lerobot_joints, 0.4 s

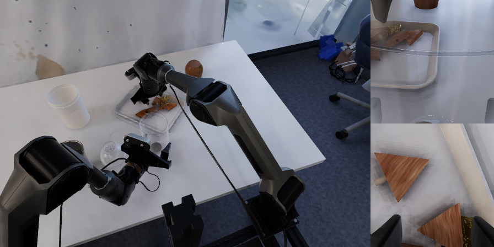R joints 19 143 -124 -10 62 9, 512 -83 38, 29 -6 -95, 32 -93 16, 53. L joints -59 123 -38 -15 -63 0, 300 -44 53, 71 -61 -34, -65 -76 0, 82. Camera -119 -6 718, 56 -19 -81, -31 -95 0
{"right_j1.pos": 19.1, "right_j2.pos": 143.0, "right_j3.pos": -124.0, "right_j4.pos": -10.4, "right_j5.pos": 61.5, "right_j6.pos": 9.3, "right_grip.pos": 53, "left_j1.pos": -59.1, "left_j2.pos": 122.9, "left_j3.pos": -38.0, "left_j4.pos": -15.4, "left_j5.pos": -62.9, "left_j6.pos": -0.1, "left_grip.pos": 82}

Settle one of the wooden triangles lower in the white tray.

{"right_j1.pos": 19.2, "right_j2.pos": 144.2, "right_j3.pos": -122.4, "right_j4.pos": -11.0, "right_j5.pos": 59.9, "right_j6.pos": 10.4, "right_grip.pos": 53, "left_j1.pos": -59.1, "left_j2.pos": 122.9, "left_j3.pos": -38.0, "left_j4.pos": -15.4, "left_j5.pos": -62.9, "left_j6.pos": -0.1, "left_grip.pos": 72}
